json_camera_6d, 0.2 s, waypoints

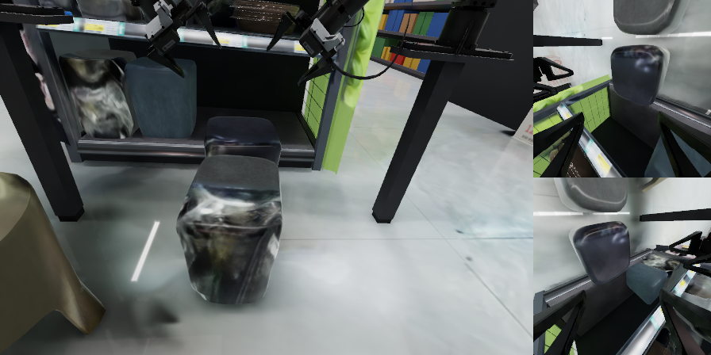R 47 -250 567, -69 57 44, -72 -57 -40, 98. L -145 -255 545, 54 61 58, -82 52 22, 98. Camera 385, 9 -84 -53
{"right": {"position": [0.047, -0.250, 0.567], "rotation": [-0.021, 0.591, -0.806, -0.720, -0.568, -0.398], "gripper": 0.098}, "left": {"position": [-0.145, -0.255, 0.545], "rotation": [0.167, 0.600, -0.782, -0.825, 0.520, 0.223], "gripper": 0.098}}

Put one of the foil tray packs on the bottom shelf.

{"right": {"position": [0.047, -0.249, 0.570], "rotation": [-0.029, 0.588, -0.808, -0.722, -0.571, -0.389], "gripper": 0.098}, "left": {"position": [-0.146, -0.253, 0.547], "rotation": [0.179, 0.597, -0.782, -0.825, 0.524, 0.211], "gripper": 0.098}}
